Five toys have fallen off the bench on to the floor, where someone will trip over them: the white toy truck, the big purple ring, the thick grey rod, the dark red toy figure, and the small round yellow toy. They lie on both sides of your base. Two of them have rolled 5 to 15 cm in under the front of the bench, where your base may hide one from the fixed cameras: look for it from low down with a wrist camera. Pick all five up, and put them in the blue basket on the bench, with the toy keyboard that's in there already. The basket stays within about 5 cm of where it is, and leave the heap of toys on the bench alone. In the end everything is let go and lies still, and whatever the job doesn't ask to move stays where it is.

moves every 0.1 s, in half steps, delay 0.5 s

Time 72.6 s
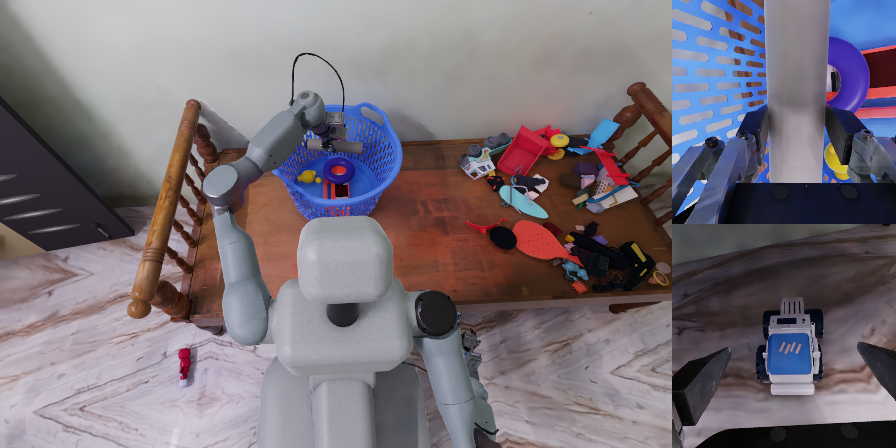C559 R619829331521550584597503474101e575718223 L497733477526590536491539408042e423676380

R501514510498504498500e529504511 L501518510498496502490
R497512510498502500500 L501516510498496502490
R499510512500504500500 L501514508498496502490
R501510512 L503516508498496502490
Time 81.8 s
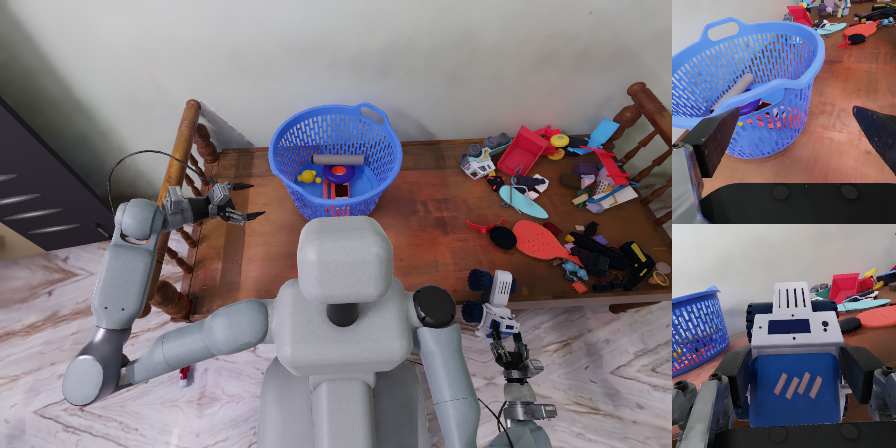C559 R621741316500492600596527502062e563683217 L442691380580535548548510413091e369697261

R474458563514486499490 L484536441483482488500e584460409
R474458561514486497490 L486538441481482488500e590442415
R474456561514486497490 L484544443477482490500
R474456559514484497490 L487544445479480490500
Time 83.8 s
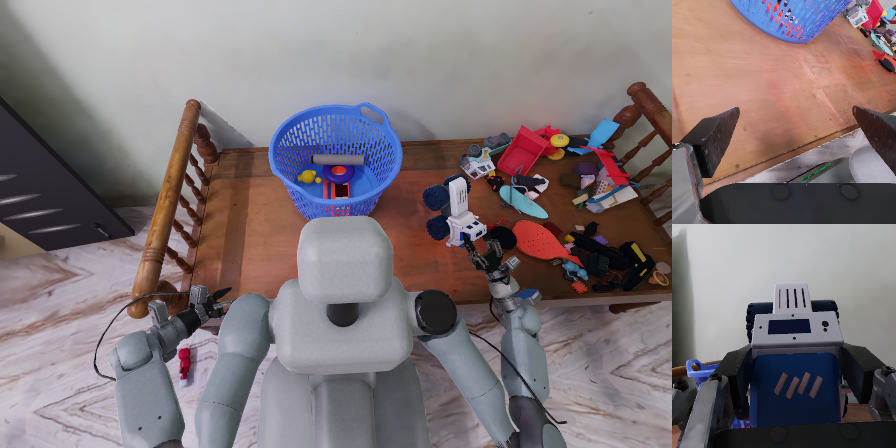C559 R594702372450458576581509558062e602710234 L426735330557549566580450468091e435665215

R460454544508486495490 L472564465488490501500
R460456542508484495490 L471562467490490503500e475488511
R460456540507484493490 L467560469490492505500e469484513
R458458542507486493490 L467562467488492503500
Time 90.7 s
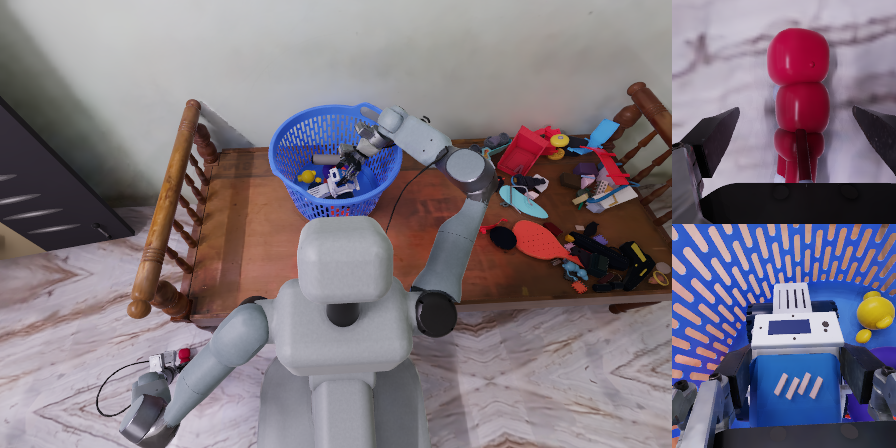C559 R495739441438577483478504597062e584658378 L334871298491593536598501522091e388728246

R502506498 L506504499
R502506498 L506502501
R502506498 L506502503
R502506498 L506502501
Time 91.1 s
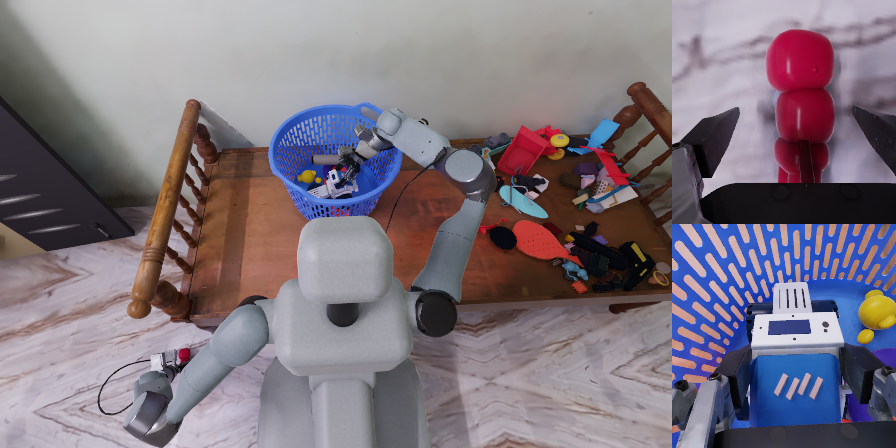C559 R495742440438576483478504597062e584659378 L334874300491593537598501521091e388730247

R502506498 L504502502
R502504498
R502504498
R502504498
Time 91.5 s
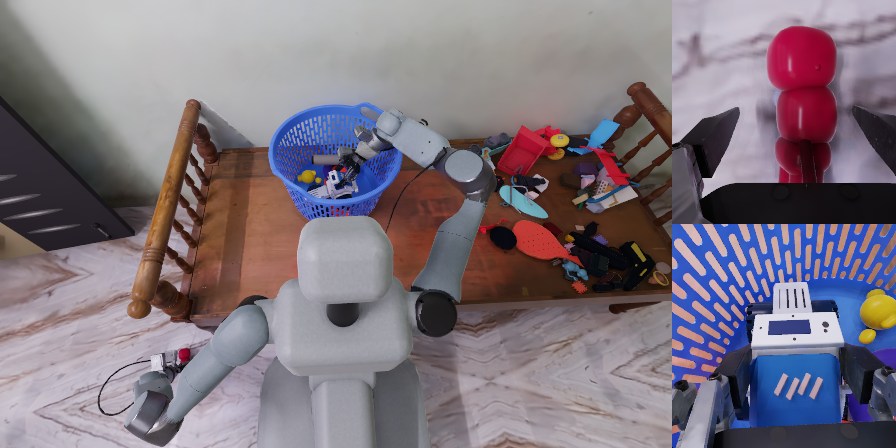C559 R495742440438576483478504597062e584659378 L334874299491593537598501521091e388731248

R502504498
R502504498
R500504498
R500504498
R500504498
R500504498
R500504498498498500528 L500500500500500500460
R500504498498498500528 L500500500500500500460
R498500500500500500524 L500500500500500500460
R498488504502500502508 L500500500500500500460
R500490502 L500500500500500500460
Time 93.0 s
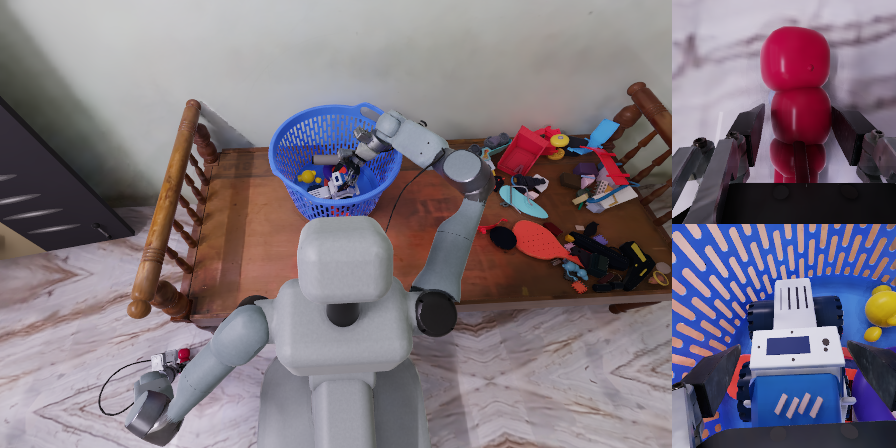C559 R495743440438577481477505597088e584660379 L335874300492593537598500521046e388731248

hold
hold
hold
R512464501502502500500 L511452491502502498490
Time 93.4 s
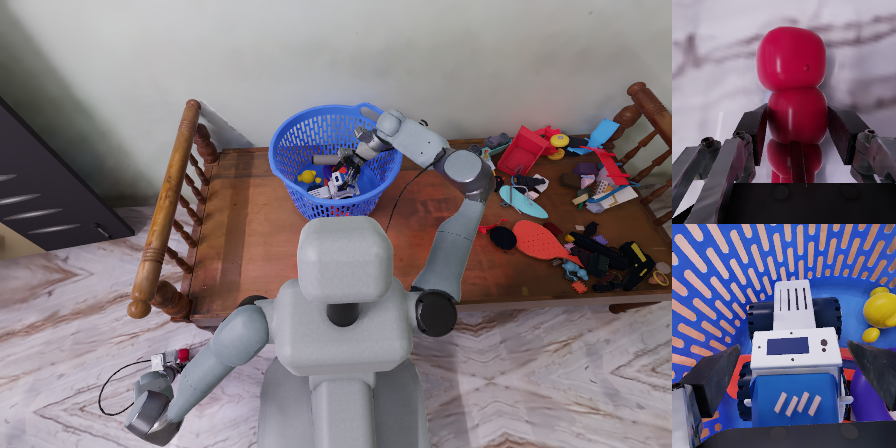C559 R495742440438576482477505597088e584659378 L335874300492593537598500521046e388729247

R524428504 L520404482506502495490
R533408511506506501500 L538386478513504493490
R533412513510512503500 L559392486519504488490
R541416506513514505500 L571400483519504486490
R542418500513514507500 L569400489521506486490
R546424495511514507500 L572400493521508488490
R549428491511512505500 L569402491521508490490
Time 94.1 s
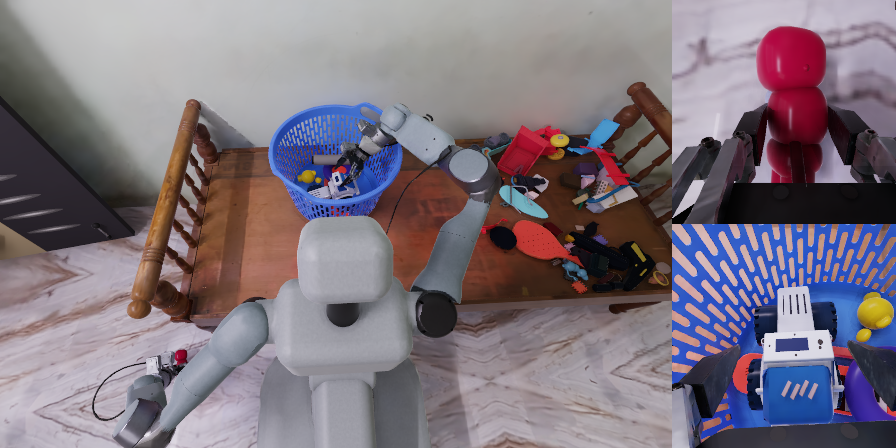C559 R500729441437576486480502598088e589654373 L341857296497590544598494519046e390716238

R551428489509512505500 L572402495521508490490e548442459
R553428487509512505500 L572402497519508490490
R555432487509510505500 L573402503519510492490
R555432485511510505500 L571402505520512494490
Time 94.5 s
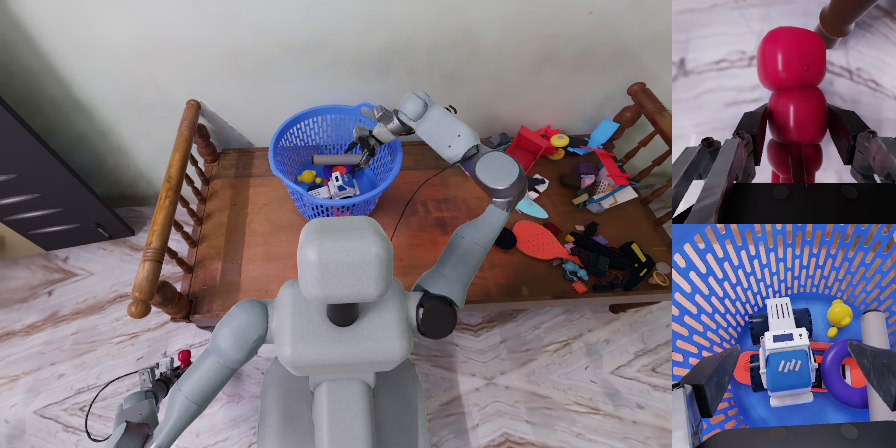C559 R508714442433574498490494599088e598648364 L353839294506584555598484514046e395703229

R557432484511512505500 L573402507520514496490
R557432482509512507500 L571404511520514496490
R557434482509512507500 L572404517520514498490
R557434482511512507500 L572402519520514500490
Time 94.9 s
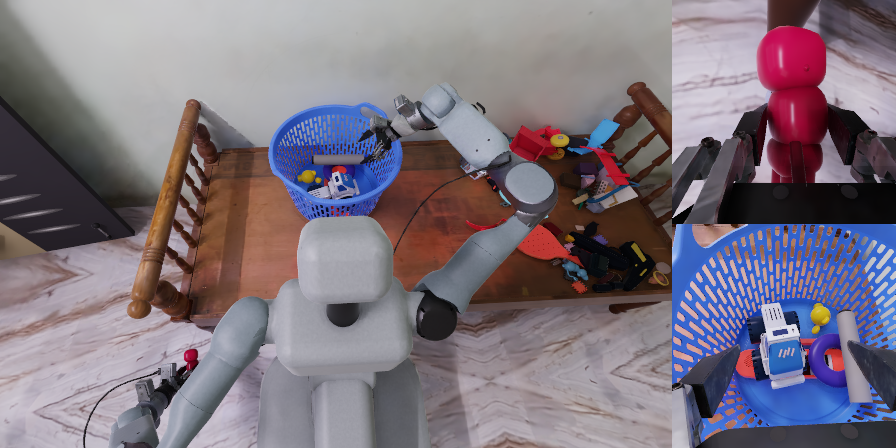C559 R520697439430571509499486599088e610645351 L371817292517573567597474503046e406689221

R556432480511512507500 L573402525520516500490
R558432478511512509500 L571402531518518500490
R558434478513514509500 L568402540520520504490
R558434478513514509500 L569404543521520506490
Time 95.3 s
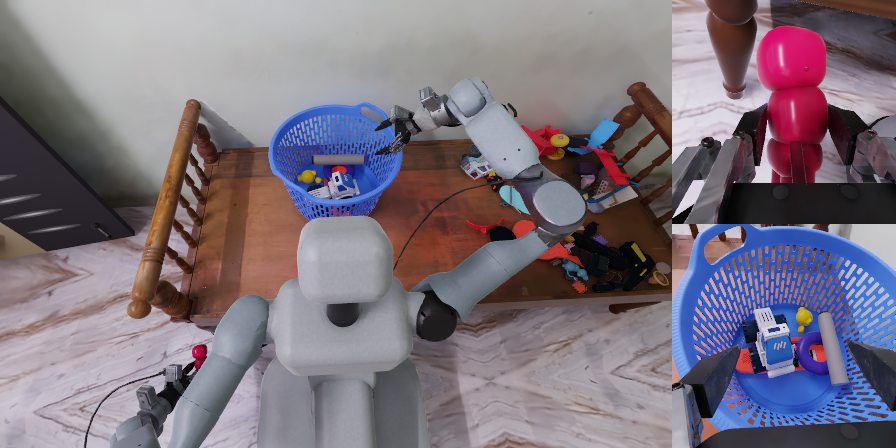C559 R531682436427566520509479597088e619646339 L386798294525562574596473490046e415678217

R554434477513512509500 L565406550521520506490
R556434476513512509500 L564406556521520506490
R556434474513514511500 L560406560523522508490
R556434474513514511500 L560408562523522510490
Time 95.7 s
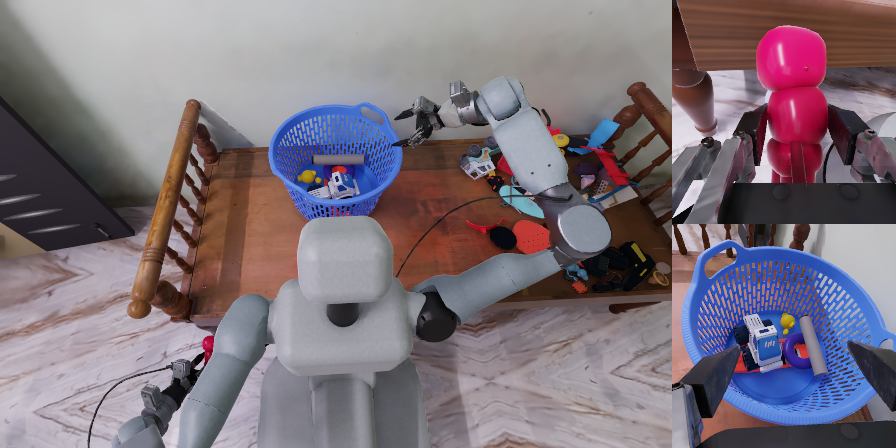C559 R542670433426560531518473595088e626650328 L398781299533553578594476476046e423670216

R558434472515512511500 L557408565523522512490
R557434470515512511500 L555406567523524514490
R534460483509508505500 L542420556521520514490
R509484491 L533434547517518510490e516510494
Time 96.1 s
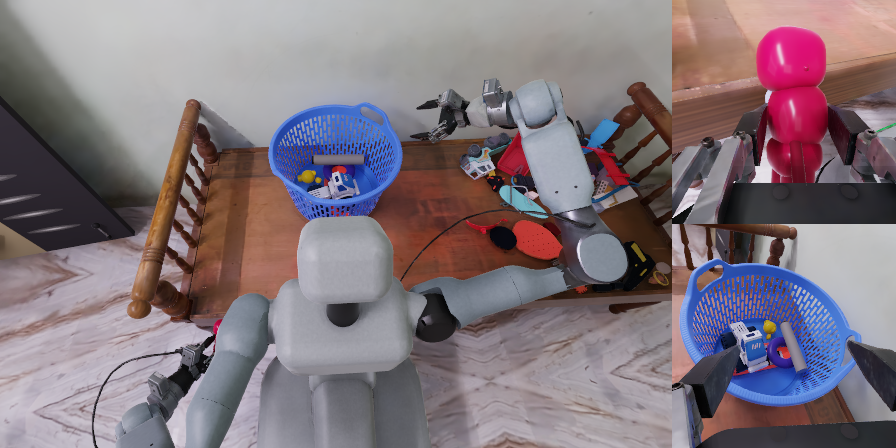C559 R554656428426551543529467590088e632658319 L411762309542543580590486460046e430663216

R504498498 L528442541515516511490e511516493
Re499490488 L524440544517514512490
Re497488486 L524438542517514510490
R502502504 L522438540517516510490
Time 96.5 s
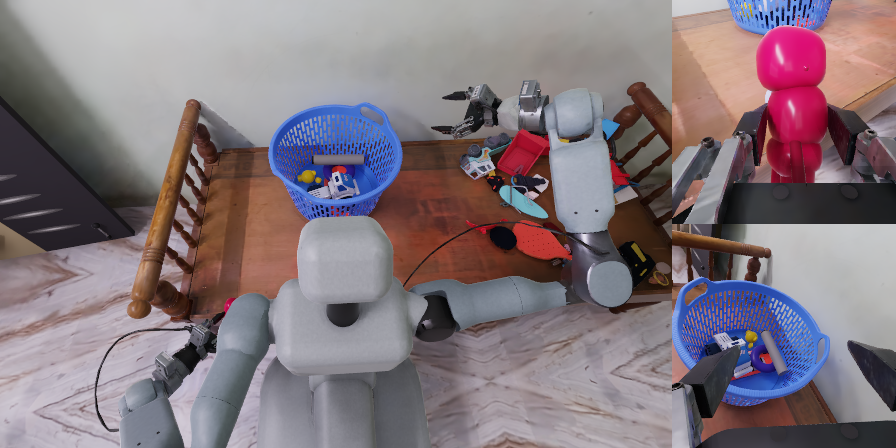C559 R564644423426542553538461584088e636665313 L421745321550535579584502446046e434661216

R502502504 L522440538517516512490e495536488
L522438538519516514490e495548486
L520436540521514512490
L520438540519516512490
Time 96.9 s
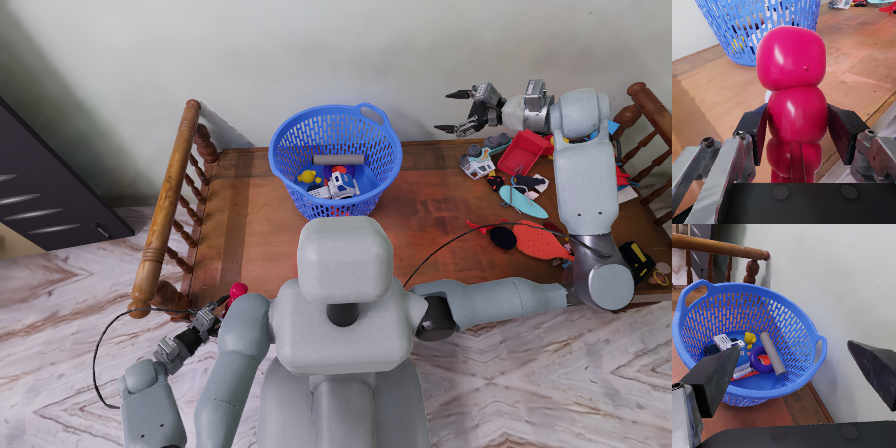C559 R564644423426542553538461584088e636664311 L426731330557530577577516438046e435664215

Re497490488 L520438540519516512490e465550495
Re497488486 L518438540521516512490e459562496
L520436540523516512490
L520440542521516510490
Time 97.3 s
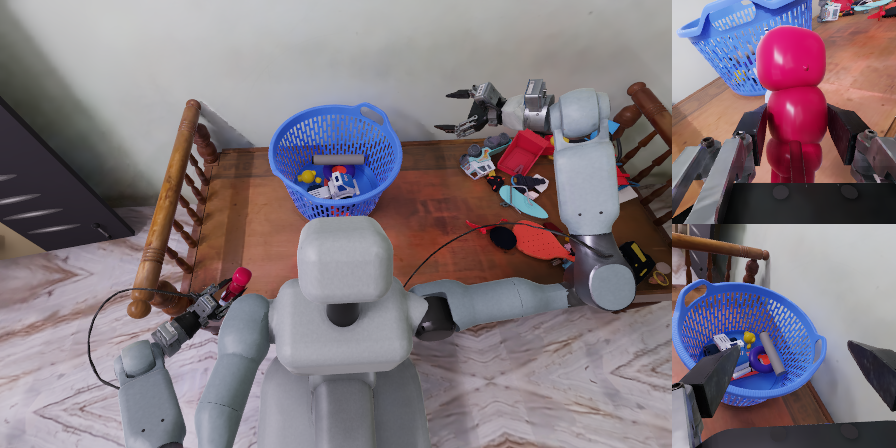C559 R564644423426542553538461584088e635663311 L429721337561526575569529433046e433669214

L519440546521516508490e422554520
L519442546523518506490e412564529
L517444551525518506490
Re497486486 L517448553522516504490
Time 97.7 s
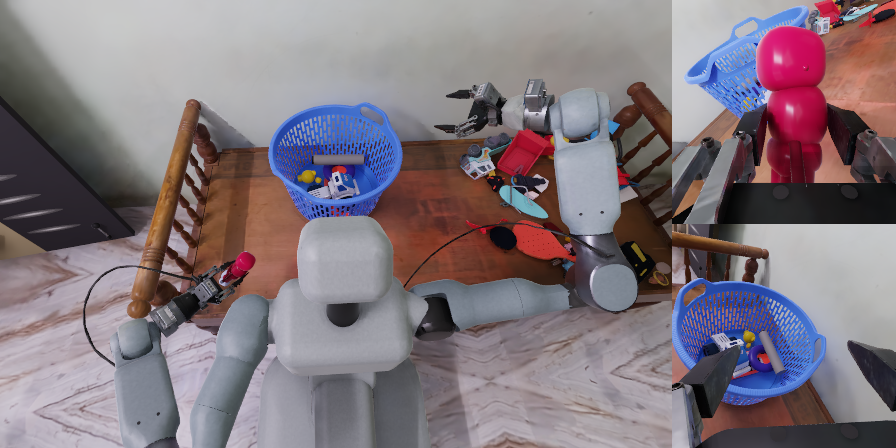C559 R564644423427542553538461584088e635662310 L433707346569520570556545431046e422679215

Re496486484 L519452554520516504490
L522458556520518504490e403540572
L524458558520518502490e406542582
L524460560516516502490
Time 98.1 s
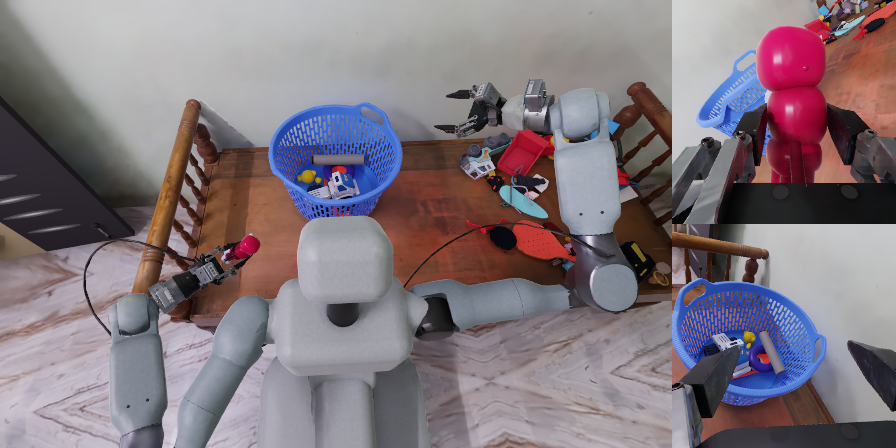C559 R564644423427542553538461584088e635662310 L437698354576514564546557432046e407687221

L526468560513514505490
L526468562513514505490
Re497486486 L528472562511512505490
Re495486486 L528474564509510507490
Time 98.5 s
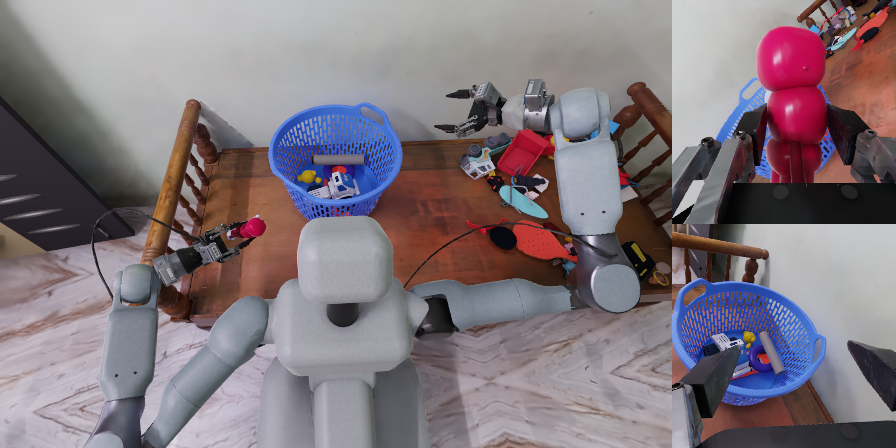C559 R564644423427542553538461584088e635660309 L442689365583508555536567435046e388692235

L530476563509510509490
L531478565507510509490
L531482565503508510490
L531482565503506512490
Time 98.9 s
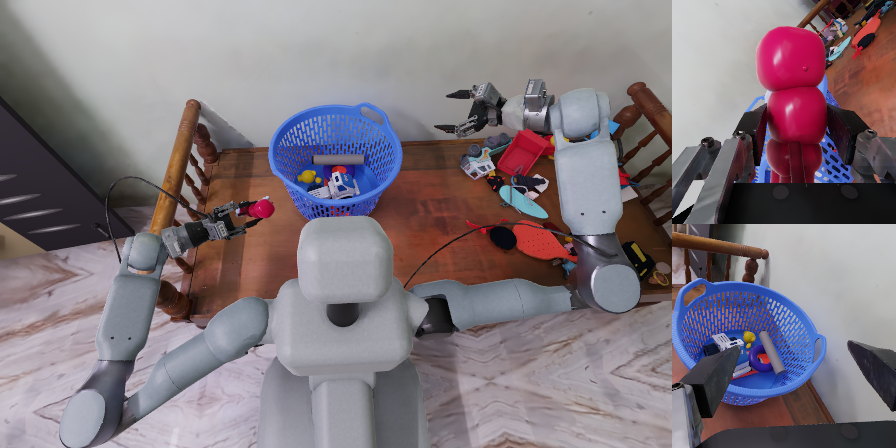C559 R564644423426542553538461584088e634660308 L448684377588508546526574438046e373693254

L532486563501506514490
Re495488488 L532490563499504514490
Re495488486 L532492563497504514490
L534496563495504515490
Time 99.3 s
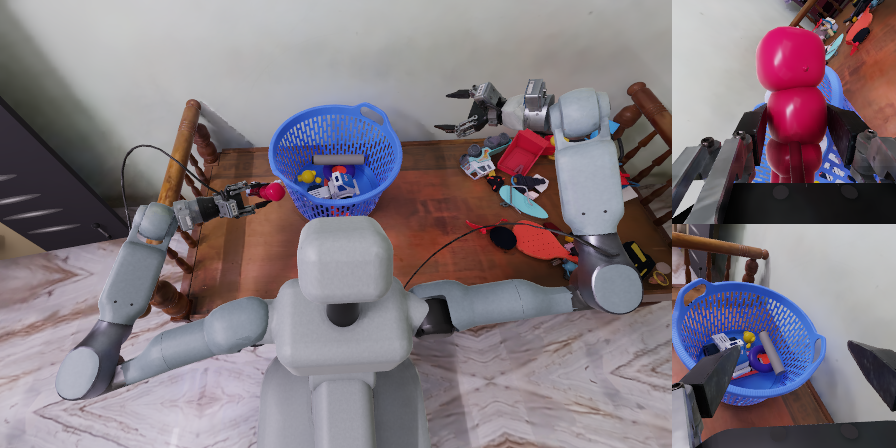C559 R564644423427542553538461584088e634658307 L455682390591514539515577438046e364692275

L534500563493502515490
L534502561493502515490
L532506561491500515490
L532512563489498515490e524498596
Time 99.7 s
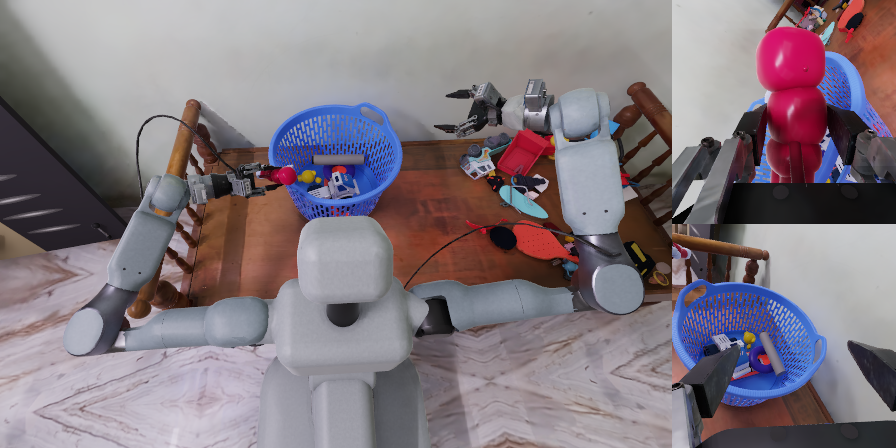C559 R564644423427542553538461584088e634657307 L461681403590524536504578437046e361691296

L532516561489500513490e529500594
Re495490488 L534518559489500511490
Re495488488 L528524562487496513490
L530528557485496514490
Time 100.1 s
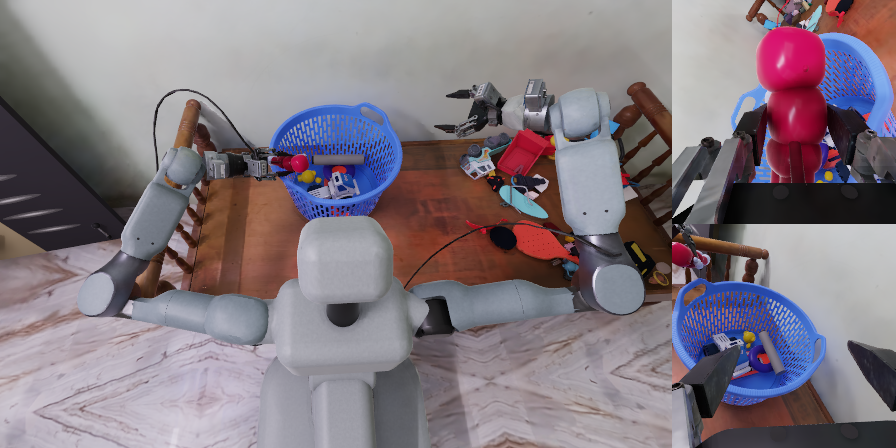C559 R564644423427542553538461584089e633657306 L469683415587537533494574433046e363689317

L530532555485496514490
L526536556485494514490
L526536556485494514490
L525538554485494514490
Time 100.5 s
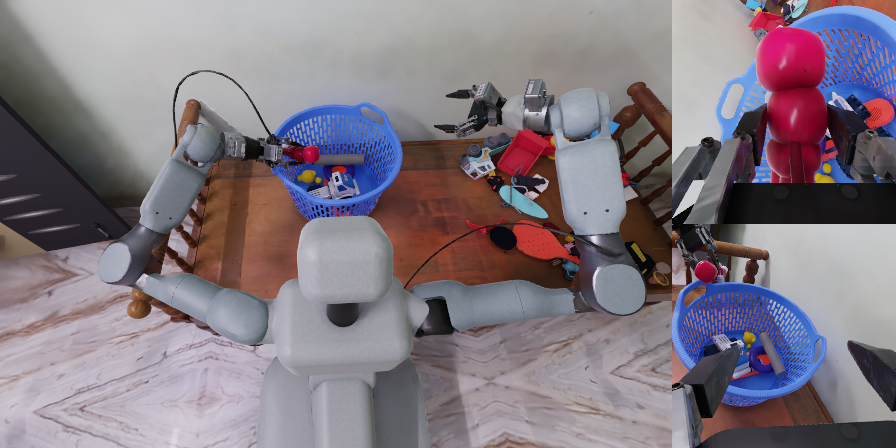C559 R564644423427542553538461584089e633656305 L476689429581550530487566426046e370686336

L525542552485492512490
L523544552483492512490
L523548550483492514490
L523548550485490514490
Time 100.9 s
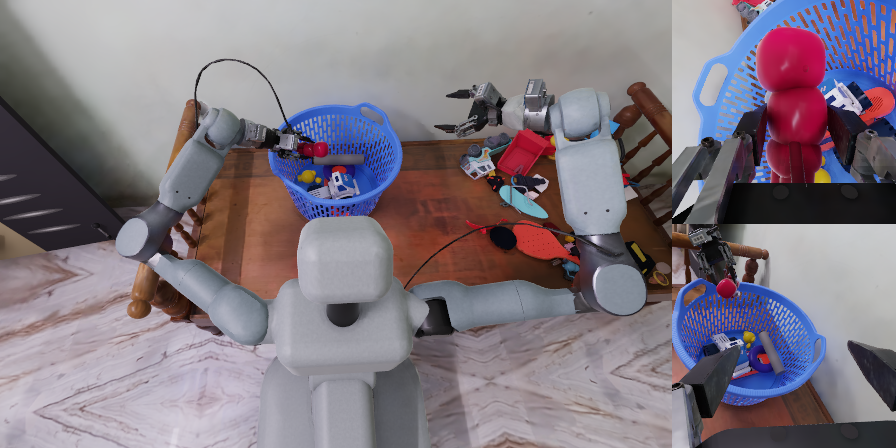C559 R564644423427542553538461584089e633655305 L481696438575560527483557419046e377683348

Re497492490 L521548546485490514490
Re497490490 L518550544485490515490
L519552546485488515490
L520554544485488514490
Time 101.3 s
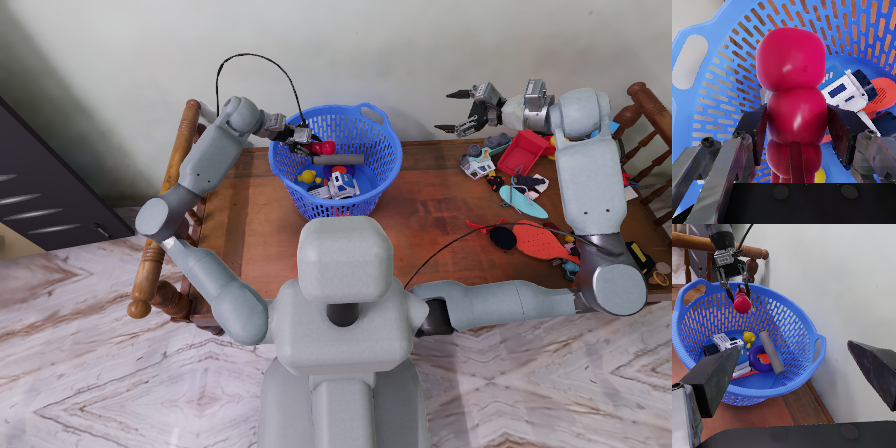C559 R564644423427542553538461584089e632655305 L486705448568570523482545413046e388680360

L518556540485488514490
L516560539485488515490
L516556537487490515490e571486531
L509536525491492509490e548484517
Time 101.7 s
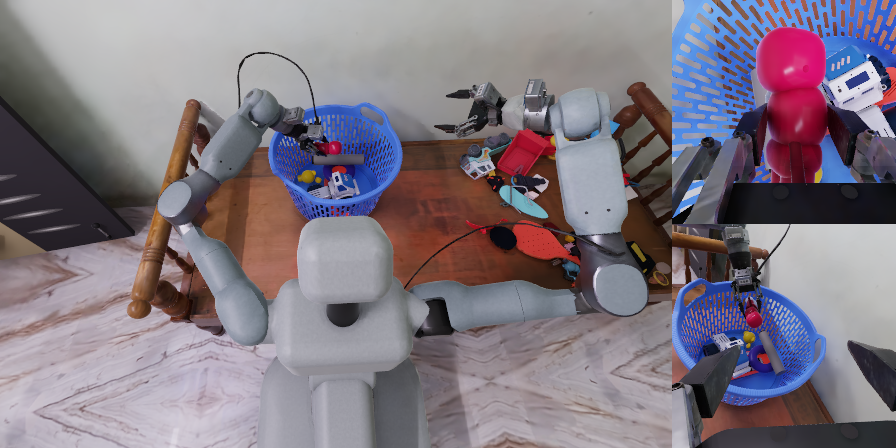C559 R564644423427542553538461584089e632654304 L491716457558579519484534407046e400677369

L502526520495492507490
L504528520495492509490
L511532513495494509490
L509526511495496507490
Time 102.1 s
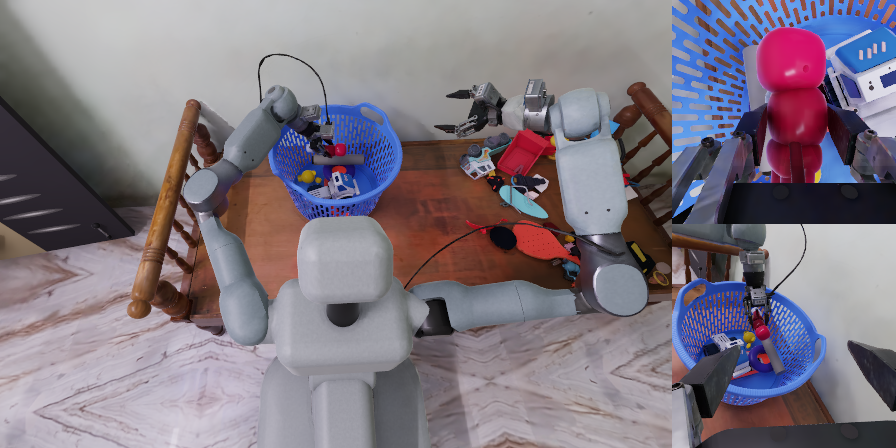C559 R564644423427542553538461584089e632654304 L495728465548586515488523403046e413676376

L503520512494496505490
L505516510496496504490
L503516508e520488504
L505516506496498502490e520488502
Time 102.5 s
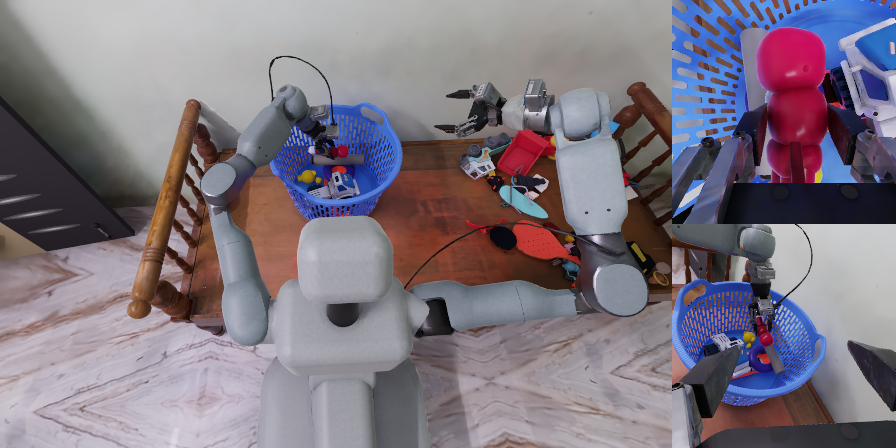C559 R564644423427542553538461584089e632654304 L497734468542590514491519402046e421675379

L499514510499496506490
Re497492492 L505512508
Re497492492 L504508504
L502504502
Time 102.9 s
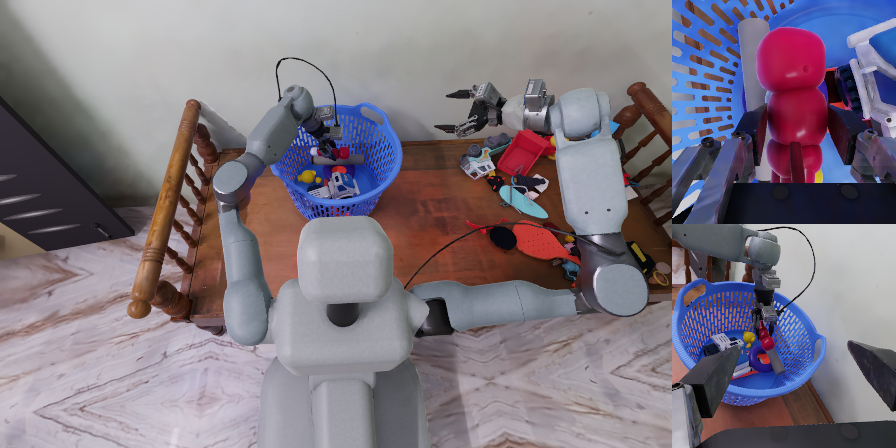C559 R564644423427542553538461584089e632653304 L497738470539591511493515401046e428675381

hold
hold
hold
L506528501498500502490
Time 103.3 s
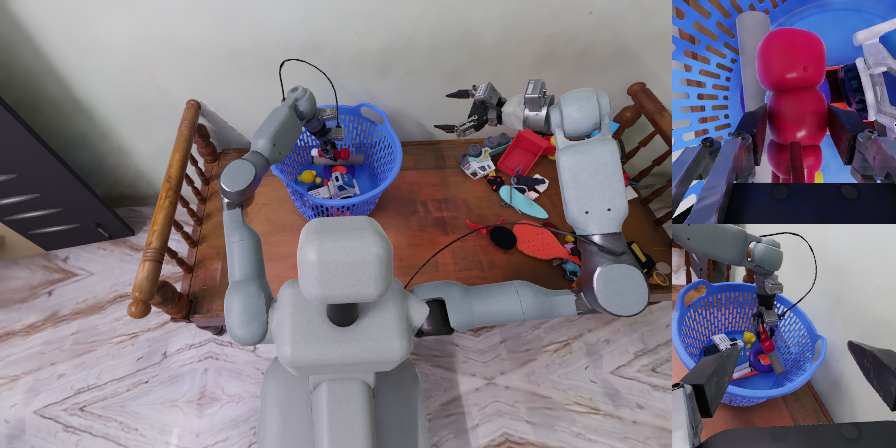C559 R564644423427542553538461584089e632653304 L498740471537592511494514401046e430674382

L510550501
L510558501
L506546503
L506528501
L504522502
L504520504
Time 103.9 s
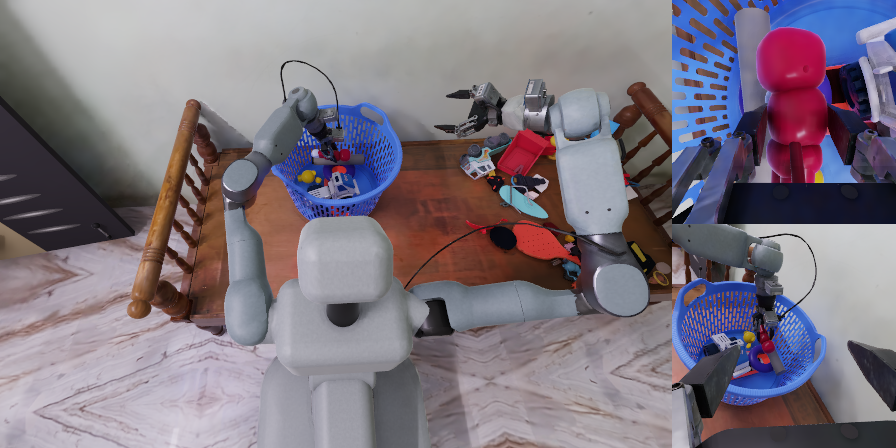C559 R564644423427542553538461584089e632653304 L499746471536593510494513401046e432676382

L504522502
L504518502
L502516502
L504516502
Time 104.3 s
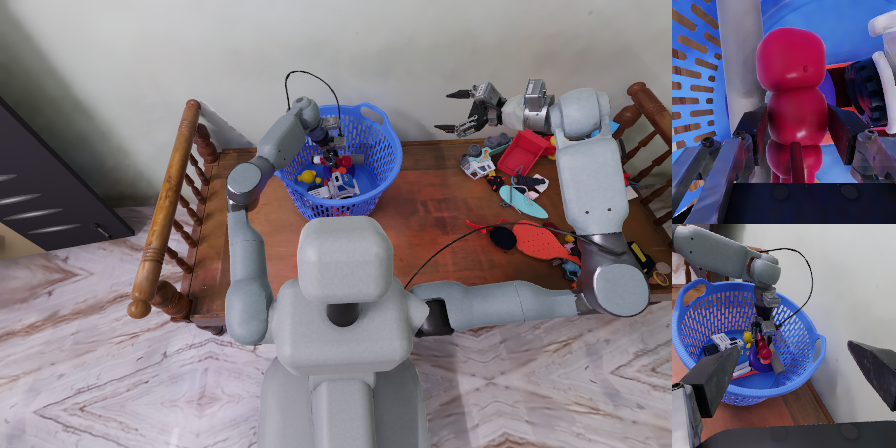C559 R564644423427542553538461584089e631652304 L499751471536593510494513401046e432680383

L504516502
L504514502
L502508502
hold
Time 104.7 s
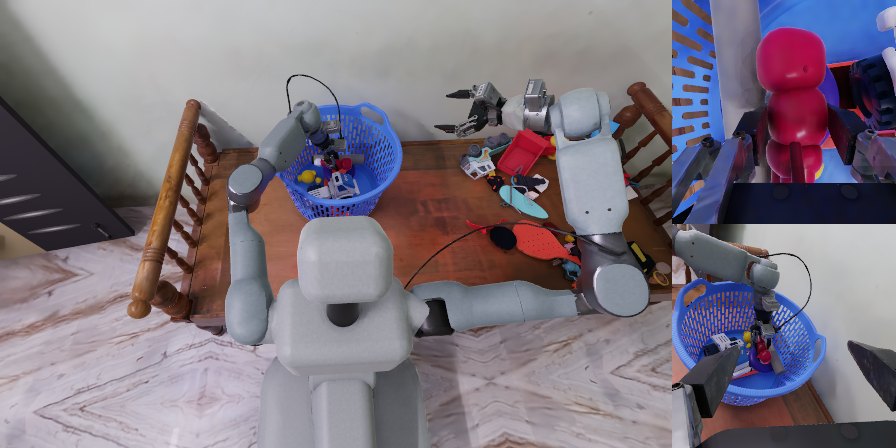C559 R564644423427542553538461584089e631652304 L500755471536593510494513401046e432681383

hold
hold
hold
hold
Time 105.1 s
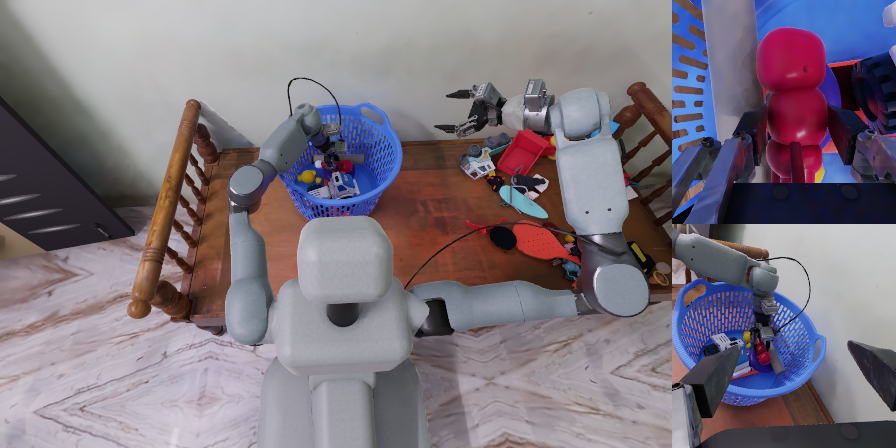C559 R564644423427542553538461584089e631652304 L500757471536593510494513401046e433683383

hold
L500500500500498500528
L500500500500498500528
L500498500500500500525
L500498502500500498509
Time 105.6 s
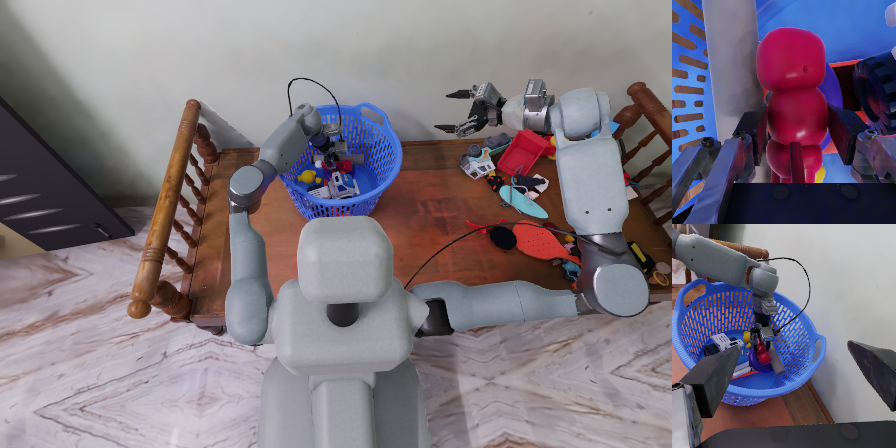C559 R564644423427542553538461584089e631652304 L500757471536593511494514401046e433683383

hold
hold
hold
hold
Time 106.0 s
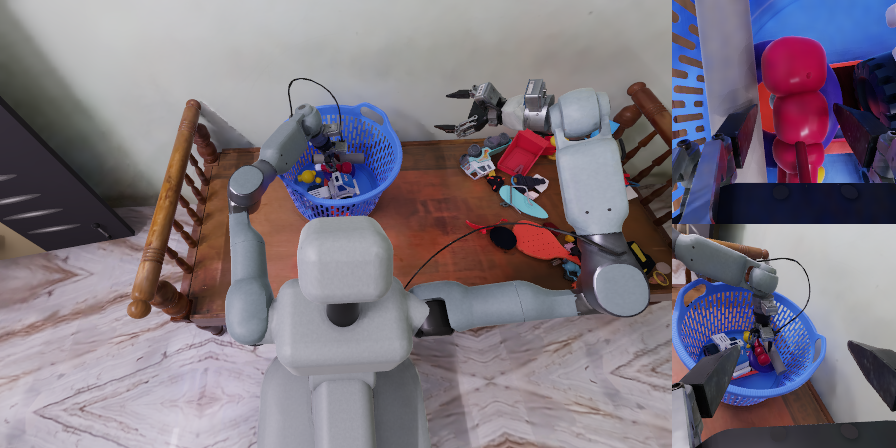C559 R564644423427542553538461584089e631652304 L500757471536593511495514401071e432683383

hold
hold
hold
hold
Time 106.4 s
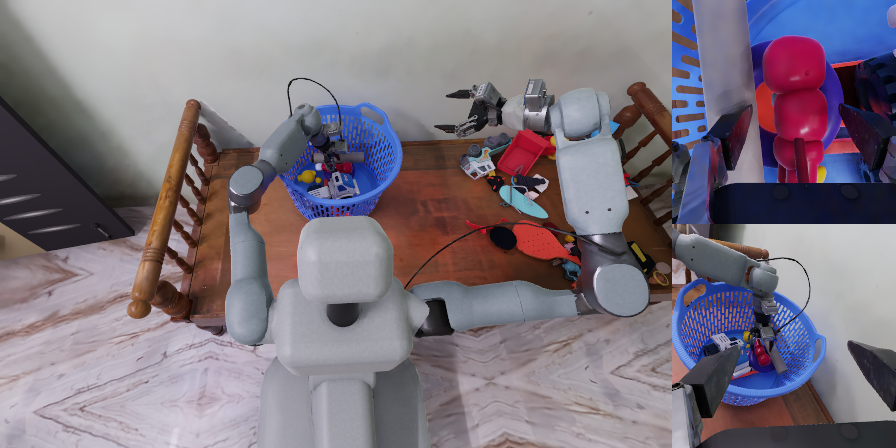C559 R564644423427542553538461584089e631652304 L500757472537592511495514401072e431681383

L489452495502498500500
L479404490
L487370495514496497500
L502372500523492492500
L506380481519496492500
L506384463511500493500
L504382459509500493500
L496384458510498495500
L496404458508500495500
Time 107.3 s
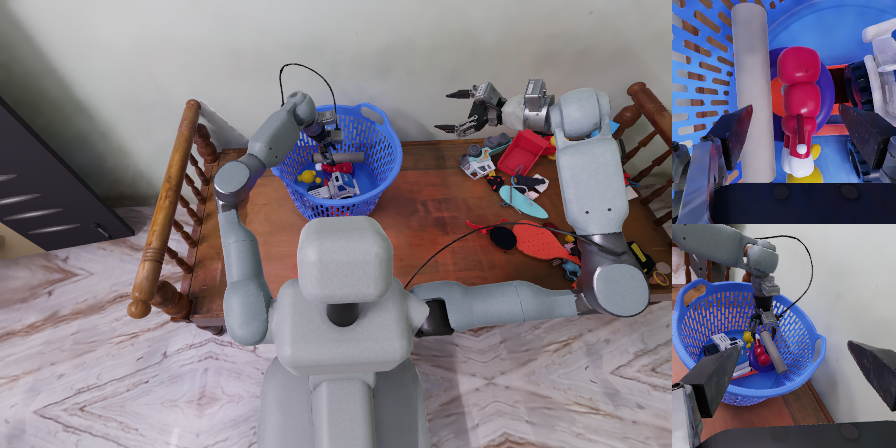C559 R564644423427542553538461584089e631652304 L497735471539590520501522402072e423673379

L498424462506502497500
L500464478
L503486492e499482492
Le502490496
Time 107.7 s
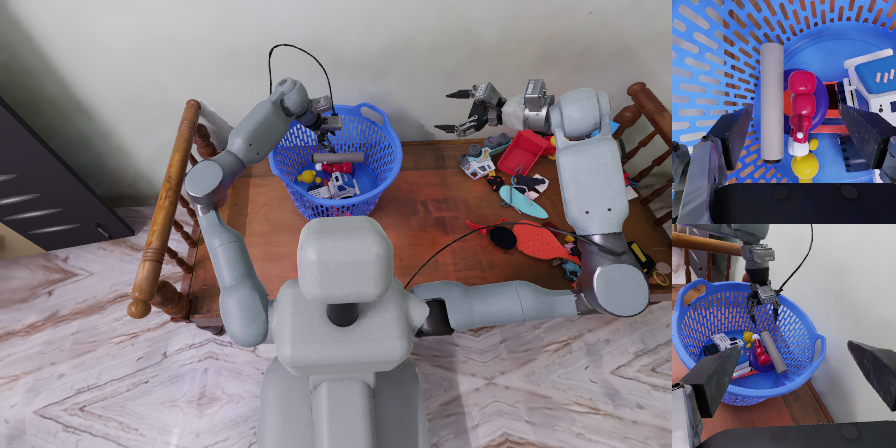C559 R564644423427542553538461584089e631652304 L496712464542586527505528404072e413664373

hold
hold
hold
hold
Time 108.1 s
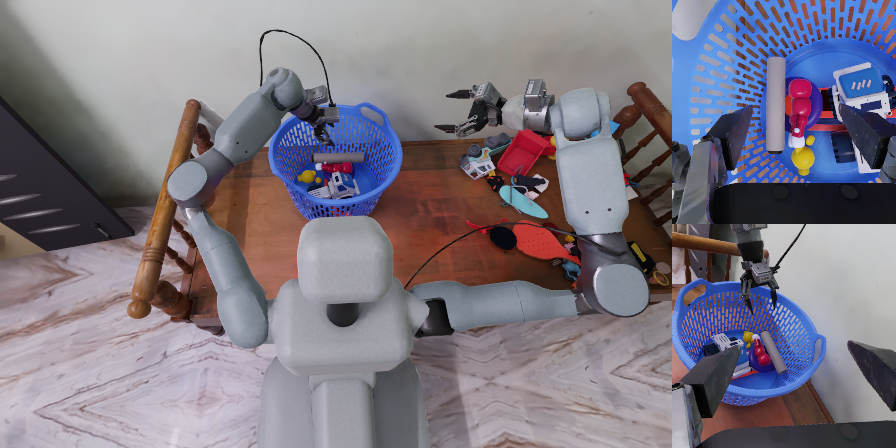C559 R564644423427542553538461584089e631652304 L496703459544585528505529405072e409659369

hold
hold
hold
hold
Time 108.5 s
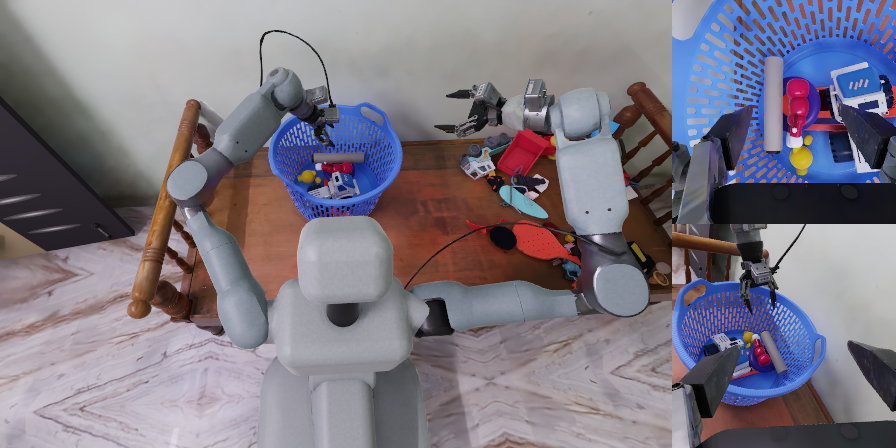C559 R564644423427542553538461584089e631652304 L496702459544585529505530405072e409658369

hold
hold
hold
hold
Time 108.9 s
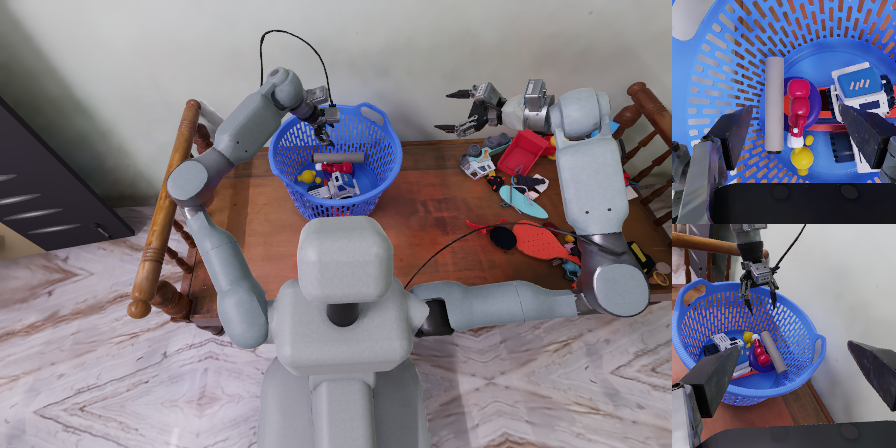C559 R564644423427542553538461584089e631652304 L496702460544585529505530405072e409658369

hold
hold
hold
hold
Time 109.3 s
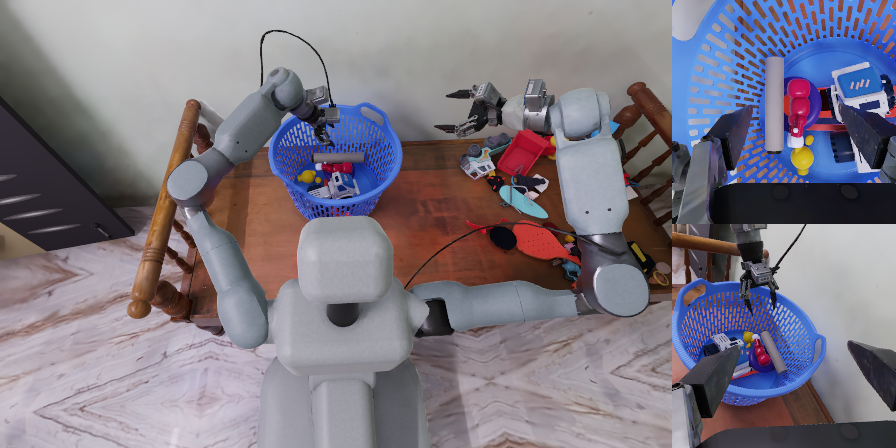C559 R564644423427542553538461584089e631652304 L496702460544585529504530405072e409658369

done
